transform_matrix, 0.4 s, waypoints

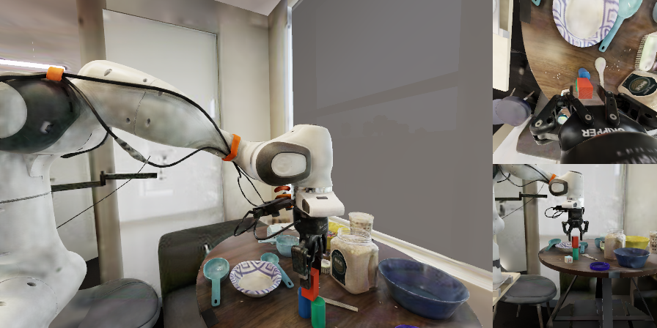R 535 -131 104, 0 0 -100, 92 38 0, 60. Camera 216 -460 400, 43 90 -7, 90 -44 -2
matrix: -0.384 0.923 0.005 0.535 0.923 0.384 -0.003 -0.131 -0.005 0.003 -1.000 0.104; gripper: 0.060

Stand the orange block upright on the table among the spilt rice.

matrix: -0.383 0.924 0.005 0.535 0.924 0.383 -0.003 -0.132 -0.004 0.003 -1.000 0.104; gripper: 0.055
